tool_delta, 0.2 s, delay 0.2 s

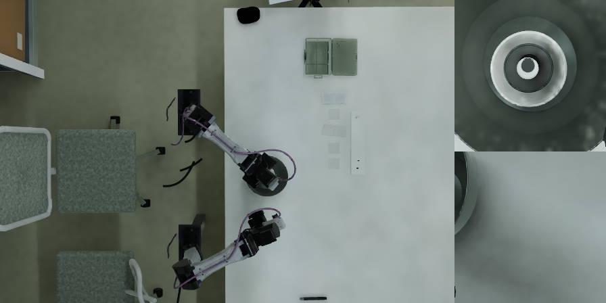R 149 1785 -333, 35 92 17, 43 0 -90, 89. L 136 1826 -130, 26 94 -20, -64 1 -77, 89. Camera 1987, -1 100 -2, 100 1 0

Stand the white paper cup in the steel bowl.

R500500500500500500501 L498500492500500500501
